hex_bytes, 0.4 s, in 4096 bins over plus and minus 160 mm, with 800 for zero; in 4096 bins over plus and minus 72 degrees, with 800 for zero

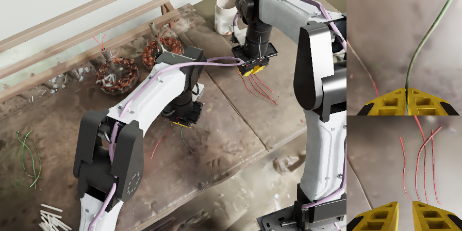R 156 643 474, 0 100 -1, 95 1 32, 14. L -41 684 338, -1 100 -2, 93 0 -38, 1. Camera 714, -9 88 47, 99 10 0

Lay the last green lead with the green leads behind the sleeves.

7FE8007D77FD809800DA07FF7FD7D2800800800FEA
